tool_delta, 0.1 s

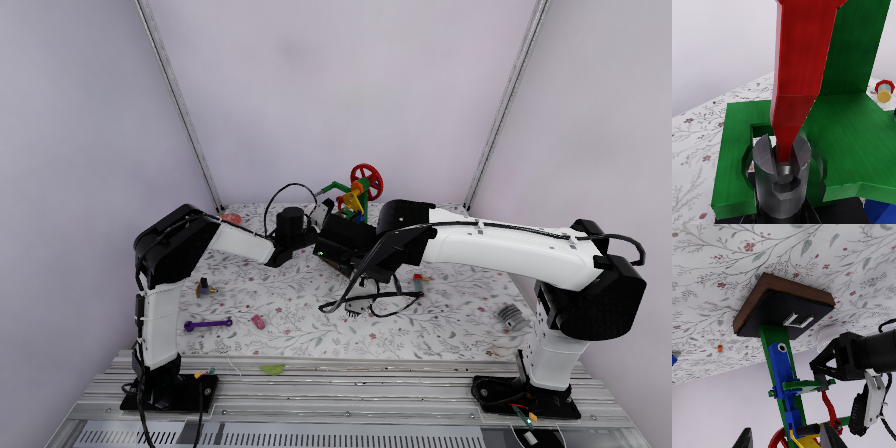R 47 417 370, -7 75 66, -96 -22 15, 36. L -2 508 604, 77 20 61, 62 0 -78, 20. Camera 666, -1 64 77, 100 2 0

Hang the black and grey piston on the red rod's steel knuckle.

R500500500500500500501 L504501500499502500480
